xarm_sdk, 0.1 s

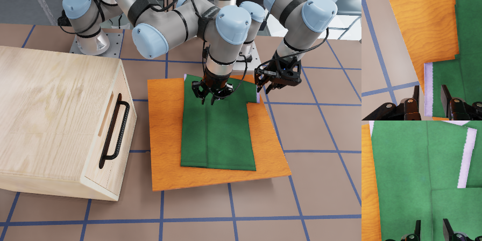R 418 155 157, -1 0 -100, 7 100 0, 31. L 357 378 153, 0 0 -100, -22 -98 0, 31. Camera 809 14 713, -48 6 -87, 2 100 6
right.set_servo_cartesian([418.4, 154.7, 157.5, -180.0, -0.3, 176.1])
right.set_gripper_position(298)
left.set_servo_cartesian([357.1, 378.2, 153.2, -179.8, 0.1, -12.6])
left.set_gripper_position(298)

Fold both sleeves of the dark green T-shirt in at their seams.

right.set_servo_cartesian([419.3, 155.1, 155.3, -180.0, -0.2, 176.1])
right.set_gripper_position(295)
left.set_servo_cartesian([356.9, 379.4, 151.8, -179.8, 0.0, -12.7])
left.set_gripper_position(297)
